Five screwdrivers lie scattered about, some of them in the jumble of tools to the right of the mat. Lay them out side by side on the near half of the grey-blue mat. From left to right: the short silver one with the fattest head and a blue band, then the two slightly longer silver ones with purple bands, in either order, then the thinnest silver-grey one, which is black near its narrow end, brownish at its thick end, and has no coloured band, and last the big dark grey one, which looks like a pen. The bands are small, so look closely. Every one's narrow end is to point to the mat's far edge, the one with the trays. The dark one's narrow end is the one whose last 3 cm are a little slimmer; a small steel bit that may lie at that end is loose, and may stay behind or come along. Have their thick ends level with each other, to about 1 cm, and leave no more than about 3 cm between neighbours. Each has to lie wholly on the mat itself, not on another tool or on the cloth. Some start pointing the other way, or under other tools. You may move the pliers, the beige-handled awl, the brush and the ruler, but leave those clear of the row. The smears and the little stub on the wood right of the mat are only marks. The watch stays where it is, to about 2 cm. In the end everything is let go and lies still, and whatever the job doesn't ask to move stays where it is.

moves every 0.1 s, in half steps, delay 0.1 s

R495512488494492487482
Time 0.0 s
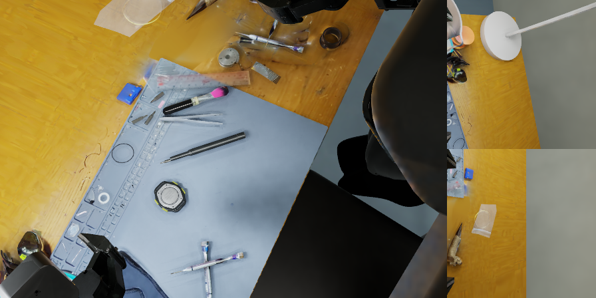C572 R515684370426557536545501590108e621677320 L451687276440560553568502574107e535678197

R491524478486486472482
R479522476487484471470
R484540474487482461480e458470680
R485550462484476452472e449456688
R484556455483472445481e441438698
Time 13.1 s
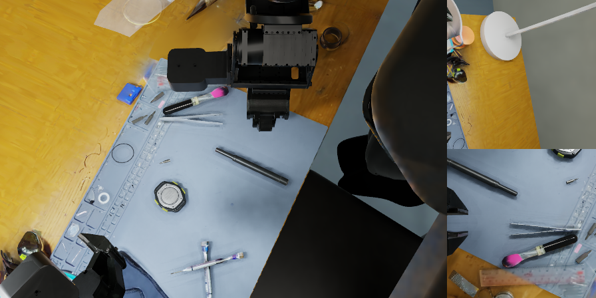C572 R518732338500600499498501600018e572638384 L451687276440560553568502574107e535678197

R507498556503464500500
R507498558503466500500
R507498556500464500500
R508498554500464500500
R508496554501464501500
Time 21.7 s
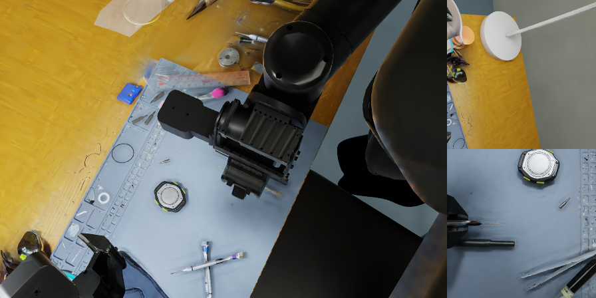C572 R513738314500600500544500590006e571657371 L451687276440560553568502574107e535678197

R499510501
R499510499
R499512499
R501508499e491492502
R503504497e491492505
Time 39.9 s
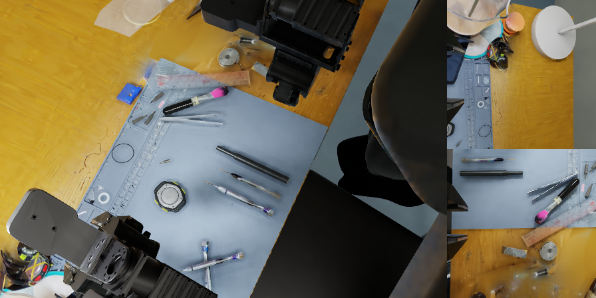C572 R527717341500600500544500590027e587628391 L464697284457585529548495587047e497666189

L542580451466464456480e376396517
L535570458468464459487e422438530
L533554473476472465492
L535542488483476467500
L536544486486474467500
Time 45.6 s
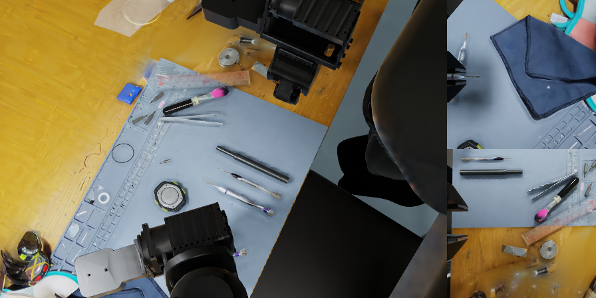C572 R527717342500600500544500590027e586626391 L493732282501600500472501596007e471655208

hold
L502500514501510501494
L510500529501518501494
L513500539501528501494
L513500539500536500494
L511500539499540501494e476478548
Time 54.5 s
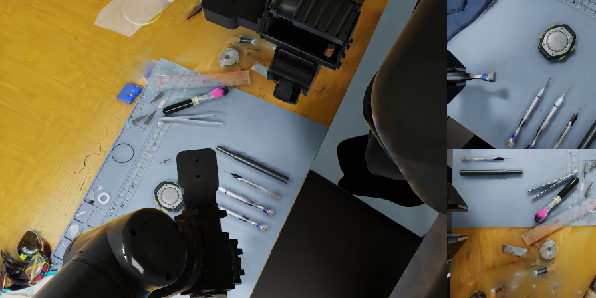C572 R527717342500600500544500590027e586626391 L497733280500600500600500509009e455629228

hold
hold
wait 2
L501500504500508500492
L502500509500516500492
L505498512500528500492
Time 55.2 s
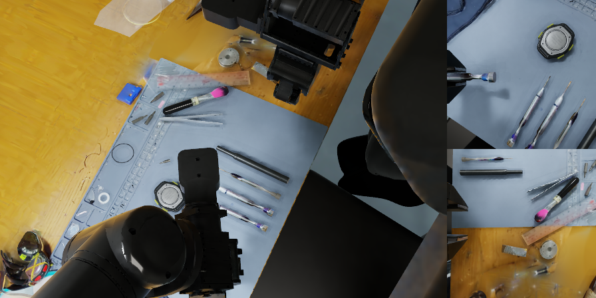C572 R527717342500600500544500590027e586626391 L497733280500600500600500506009e455629229

L504498513500538500492
L504498513500540500492
L502498511499540501492
L504498510499540501492
L505498512500538500492e506500527
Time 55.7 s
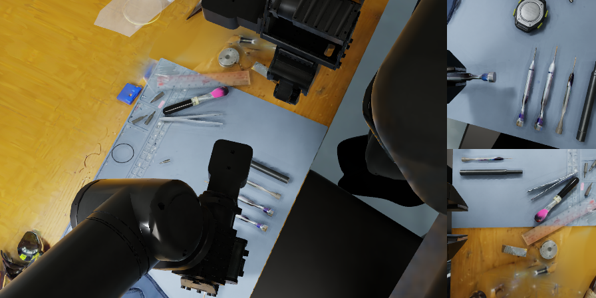C572 R527717342500600500544500590027e586626391 L498733283500600500596500472009e456627238

L504498510500538500492e504500523
L509498510500538500492
L511498509500540500492
L508498509500540500492
L507498507500540500492
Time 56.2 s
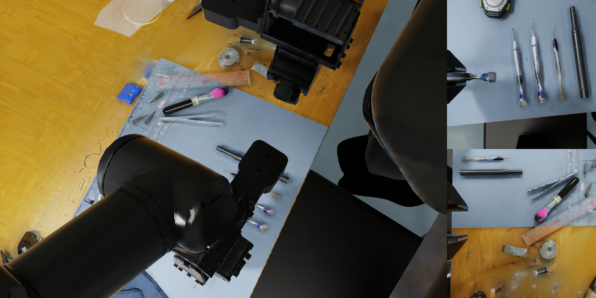C572 R527717342500600500544500590027e586626391 L499733286500600500581500441009e457625245

L504498507499540501492
L504498507499540501492
L505498509500540500492e504482523
L504500504497540500492e505484520
L505500503497540500492
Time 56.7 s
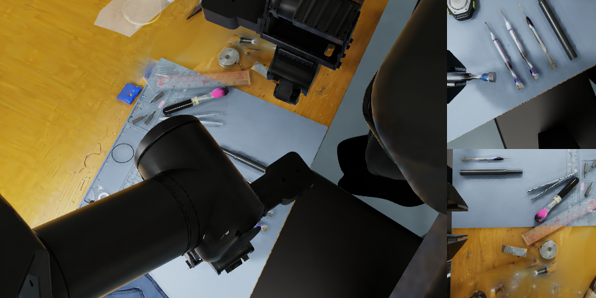C572 R527717342500600500544500590027e586626391 L501733289500600501554501416009e459620253

L505500506499540501492
L501500504499540501492
L501500504499540501492e506480516
L498500504499538501492e504486510
L505502503499538499492
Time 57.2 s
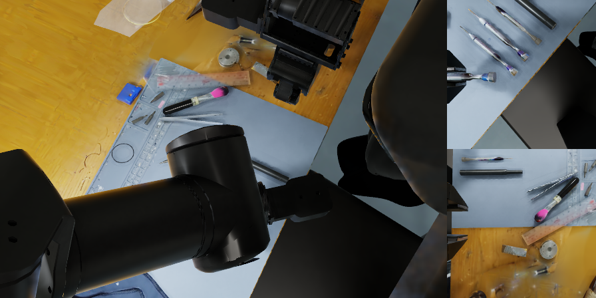C572 R527717342500600500544500590027e586626391 L502733292500600501521501402009e461614259

L504500504499540501492
L498502504498538504492e505488512
L498502507499538501492e500498500
L505506503499538499492
L501506504499538501492
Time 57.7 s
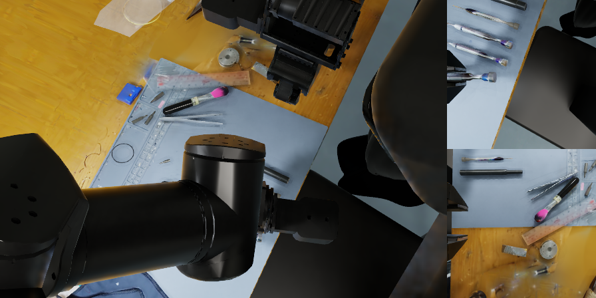C572 R527717342500600500544500590027e586626391 L504733294500600501485501401009e462611263

L497504505499538501492e503498506
L495506507499538501492e496506493
L499512501499522501492
L501514501499512501492
L503516500e492530483
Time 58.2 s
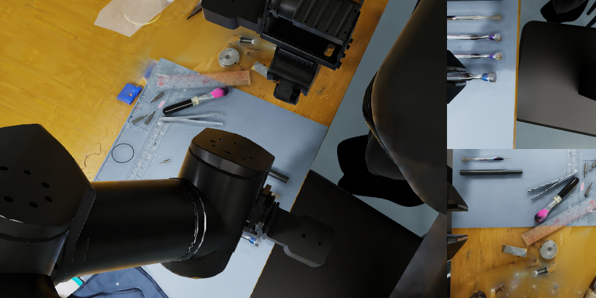C572 R527717342500600500544500590027e586626391 L504735296500600500457500410009e463611264

L501516499e486540469
L504516496
L504514499
L501510499e491528475
L501510499e489532470
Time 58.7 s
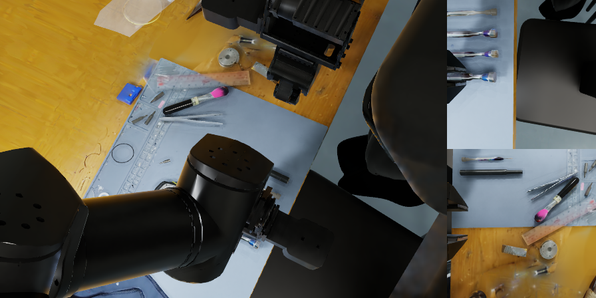C572 R527717342500600500544500590027e586626391 L504738296499600500455500410009e462616261

L503512497
L503508500
L501504499
Le496512487
Le496512487
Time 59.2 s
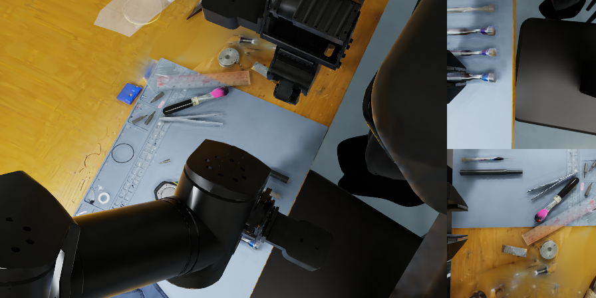C572 R527717342500600500544500590027e586626391 L504740296499600500456500410009e461621258

hold
hold
hold
hold
hold
L500500503
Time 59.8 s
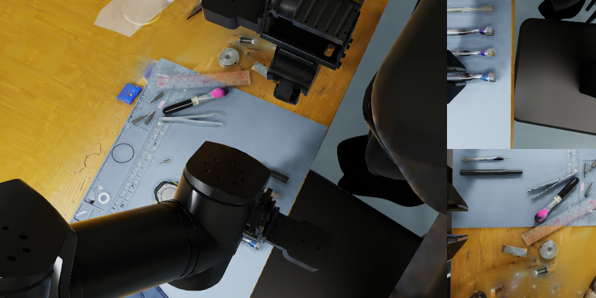C572 R527717342500600500544500590027e586626391 L504740296499600500456500410009e461622257

L503502503
L503502503501500499514
L503500500501500499509e496510487
L503500500500500500507e496510487
L503502497
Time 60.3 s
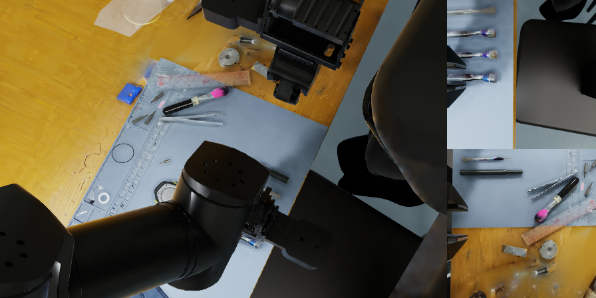C572 R527717342500600500544500590027e586626391 L504740297499600501456500410016e460623256

hold
hold
L500482500
L500462500
L486442494
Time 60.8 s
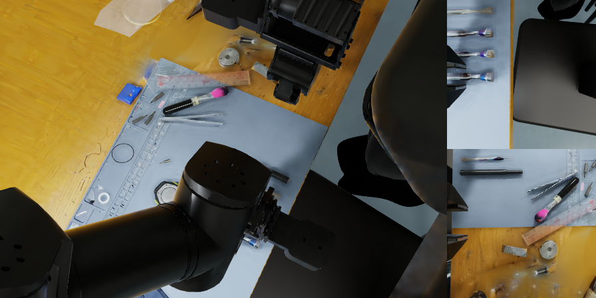C572 R527717342500600500544500590027e586626391 L505738296500600500456500410017e460622254

L475434484e474458450
L462442472e474456438
L455452465
L446462457500500500506
L444468456500500500506
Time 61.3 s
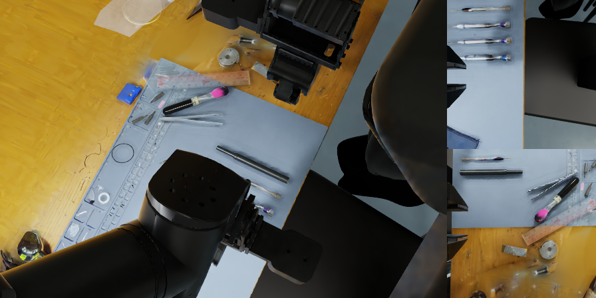C572 R527717342500600500544500590027e586626391 L498725289500600500456500410017e455612243

L462482472
L467484476
L468484473
L465484475
L471486480501500501505
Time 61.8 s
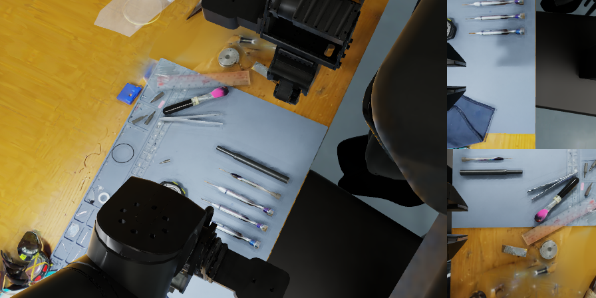C572 R527717342500600500544500590027e586626391 L489720282501600500456500410022e452604232

L477488483501500501505
L481490485
L485492489
L489494494
L489494494
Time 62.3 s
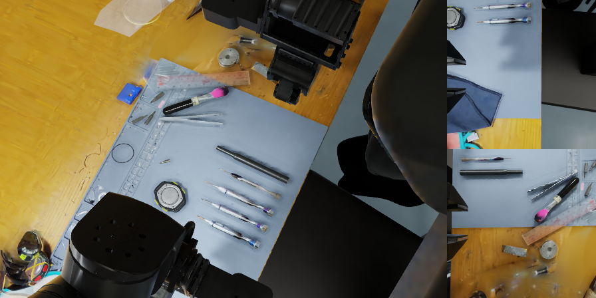C572 R527717342500600500544500590027e586626391 L484718278500600500456500410026e452601226

L489494494
L488494492
L489494494
L489496494
L492496497
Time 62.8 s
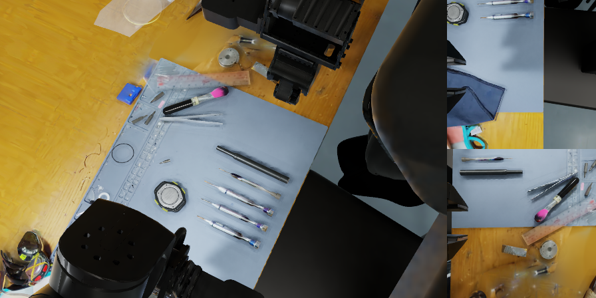C572 R527717342500600500544500590027e586626391 L482717276500600500456500410026e453599224

L496498498
hold
hold
hold
hold
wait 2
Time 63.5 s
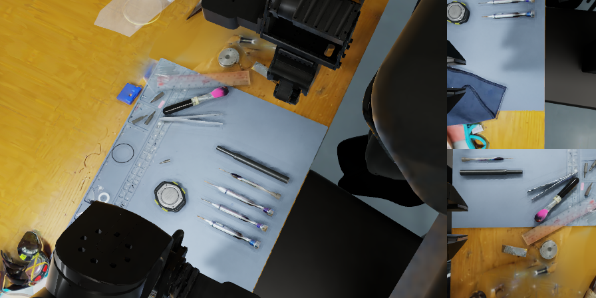C572 R527717342500600500544500590027e586626391 L482717276500600500456500410026e453599223

hold
hold
hold
hold
hold
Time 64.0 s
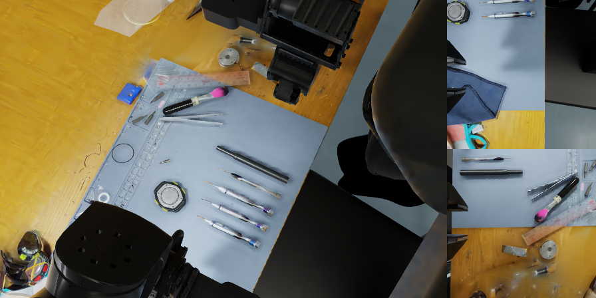C572 R527717342500600500544500590027e586626391 L482717276500600500456500410026e453599223

hold
hold
hold
hold
hold
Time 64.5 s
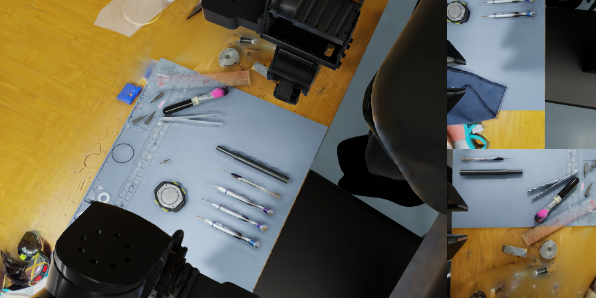C572 R527717342500600500544500590027e586626391 L482717276500600500456500410026e453599223

done
